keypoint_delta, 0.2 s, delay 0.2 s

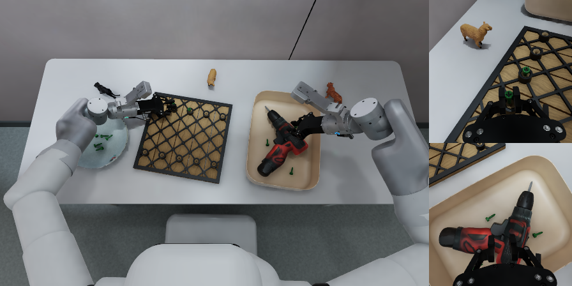R 258 737 302, -41 87 29, 58 0 82, 21. L -150 848 436, 86 39 32, 35 1 -94, 11. Camera 909, 1 95 32, 100 -1 0

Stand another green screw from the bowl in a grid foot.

R500500500503500504497500496 L499504499499500504503500495
